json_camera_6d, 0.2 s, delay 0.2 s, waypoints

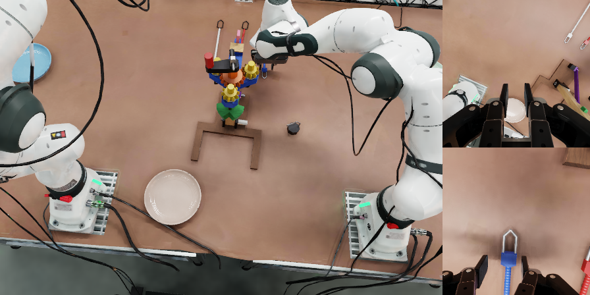R 187 -337 1366, 1 40 92, -100 -1 2, 47. L -233 -403 850, -11 35 93, 94 -27 22, 24. Camera 1153, 1 -39 -92
{"right": {"position": [0.187, -0.337, 1.366], "rotation": [-0.019, 0.915, -0.402, -1.000, -0.012, 0.019], "gripper": 0.047}, "left": {"position": [-0.233, -0.403, 0.850], "rotation": [-0.326, -0.898, 0.296, 0.938, -0.269, 0.217], "gripper": 0.024}}

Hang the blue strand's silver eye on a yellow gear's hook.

{"right": {"position": [0.182, -0.336, 1.380], "rotation": [-0.039, 0.917, -0.398, -0.999, -0.041, 0.005], "gripper": 0.046}, "left": {"position": [-0.234, -0.403, 0.850], "rotation": [-0.332, -0.897, 0.292, 0.936, -0.275, 0.219], "gripper": 0.023}}
